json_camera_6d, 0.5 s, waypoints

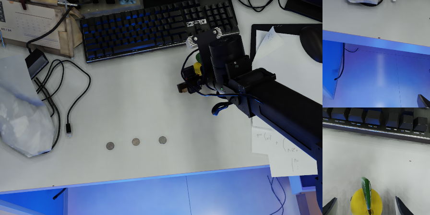R 97 -94 807, -27 -28 92, 92 -36 16, 55. L -247 258 654, 3 -51 86, 97 -18 -14, 88. Camera 736, 1 -41 -91
{"right": {"position": [0.097, -0.094, 0.807], "rotation": [-0.283, -0.893, -0.350, 0.920, -0.356, 0.164], "gripper": 0.055}, "left": {"position": [-0.247, 0.258, 0.654], "rotation": [-0.230, -0.843, -0.487, 0.973, -0.185, -0.139], "gripper": 0.088}}

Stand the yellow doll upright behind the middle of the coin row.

{"right": {"position": [0.093, -0.100, 0.819], "rotation": [-0.281, -0.889, -0.362, 0.920, -0.357, 0.163], "gripper": 0.036}, "left": {"position": [-0.247, 0.258, 0.654], "rotation": [-0.229, -0.843, -0.487, 0.973, -0.185, -0.139], "gripper": 0.088}}
